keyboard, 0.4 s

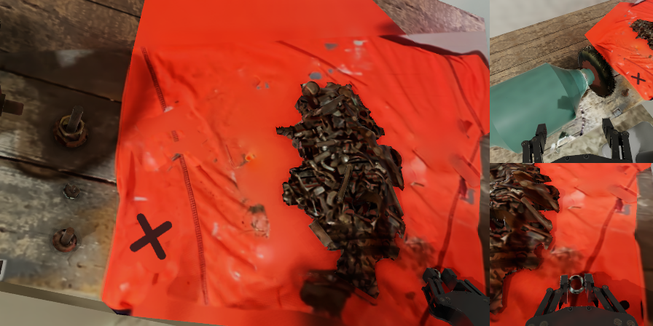R 572 710 265, -7 56 83, 100 0 8, 22. L -177 428 198, 39 58 71, 88 -2 -47, 72. Camera 727, 34 83 44, 92 -38 0

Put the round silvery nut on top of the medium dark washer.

R> a1 r23 x4
